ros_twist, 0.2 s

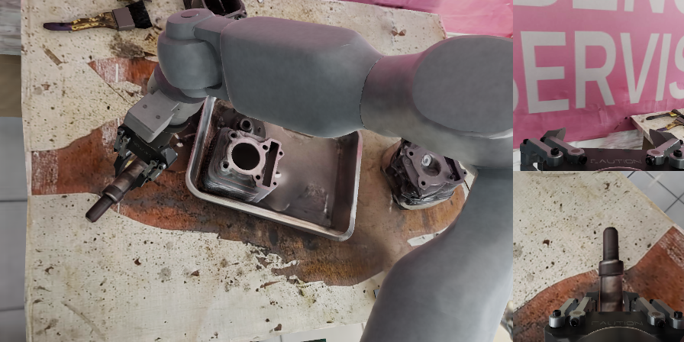R 435 -129 43, -20 17 -96, 69 72 -2, 31. L 419 311 253, 92 -29 -25, -29 -96 1, 101. Camera 146 -2 847, 33 -38 -86, -13 -92 36

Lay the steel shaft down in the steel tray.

right_twist: {linear: {x: -0.001, y: -0.002, z: 0.197}, angular: {x: 0.00, y: 0.00, z: 0.00}}
right_gripper: {position: 0.000}
left_twist: {linear: {x: 0.000, y: 0.000, z: 0.000}, angular: {x: 0.00, y: 0.00, z: 0.00}}
left_gripper: {position: 0.101}
